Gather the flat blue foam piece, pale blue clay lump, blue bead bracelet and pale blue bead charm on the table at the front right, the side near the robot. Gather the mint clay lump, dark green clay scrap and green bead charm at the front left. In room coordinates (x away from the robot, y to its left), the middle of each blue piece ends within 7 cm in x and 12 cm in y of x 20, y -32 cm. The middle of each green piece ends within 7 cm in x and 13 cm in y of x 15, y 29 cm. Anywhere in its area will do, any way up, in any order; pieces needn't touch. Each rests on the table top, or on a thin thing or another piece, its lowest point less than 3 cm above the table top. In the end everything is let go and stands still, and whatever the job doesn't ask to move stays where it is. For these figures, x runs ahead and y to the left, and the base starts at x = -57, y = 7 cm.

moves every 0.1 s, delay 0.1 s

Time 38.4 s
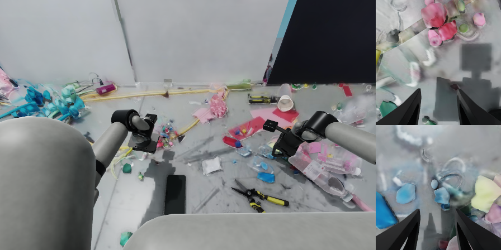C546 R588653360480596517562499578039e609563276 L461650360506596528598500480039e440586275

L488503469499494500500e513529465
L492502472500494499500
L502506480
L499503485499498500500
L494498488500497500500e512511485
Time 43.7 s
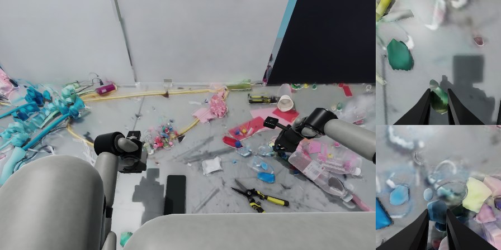C546 R589652363481597518563498578019e609563277 L453651341500596528600500502018e453603253

hold
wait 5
R503497486 L502500493499505500500
R507493472 L504500485499511500500
R513493466500499499500 L504500482499514501500
R518494464 L504500481499514501500
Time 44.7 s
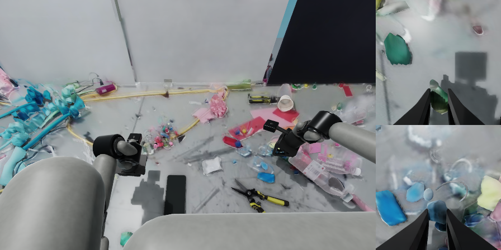C546 R588651355478596516562501579019e612561273 L453652337501597526600501493018e448601251

R514492466 L505499483499514501500e475487486
R511491469501499499500 L505499483499513500500e477487488
R513491469 L503500483499513501500
R513491467 L503500482500514501500
R513491469501499498500 L506500483500514500500
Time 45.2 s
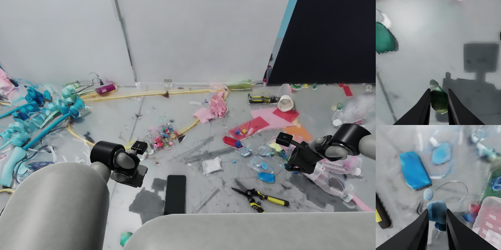C546 R593648338478596515561501579019e620549263 L455652328505597524596502471018e436594245

R513491468 L505501481499514500500
R511491466 L506500481499514500500
R511492466500499499500 L505499482499513501500
R513492467 L506500481499514501500
R514492468501498499500 L506500481499514500500e474464506
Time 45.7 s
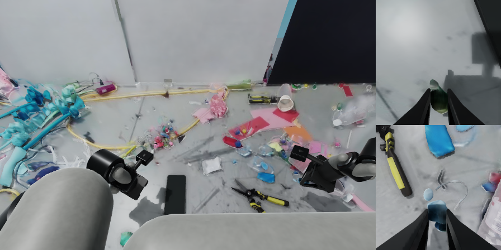C546 R597644321479597515560500580019e623533258 L458652320509597521586502450018e424584242

R513493469 L503500482499514501500e475463509
R516496469 L501499482498513502500
R518499470 L501496487500514502500
R519501471 L504497486500514500500e485468510
R521503473501498499500 L504498485500514501500e487467511
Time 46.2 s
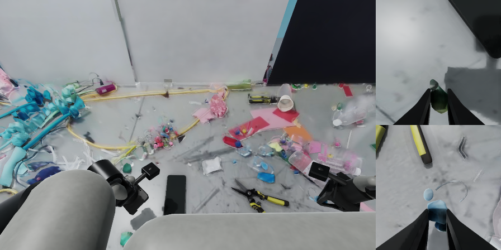C546 R603643305478596515559501581019e622520256 L461653310513598515573501431018e414570244

R527505474 L502497486500514501500
R527506474 L502495489501513501500
R525506474 L502496486500513501500
R524506474500499499500 L505499481499514500500
R526507474 L504498483499514500500
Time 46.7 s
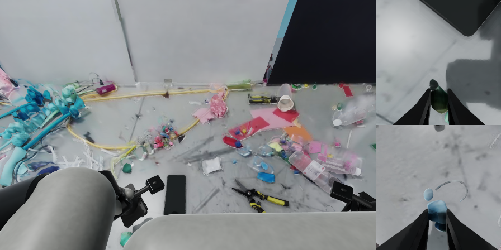C546 R614646292478596515558501581019e621517255 L463653301515598511555501417018e410558247

R525507474500498499500 L502496489501514501500
R524506474 L503495490501514501500
R524506473 L504497488500513501500
R523509474 L503498489501513501500
R522512476501498499500 L504499489501513500500
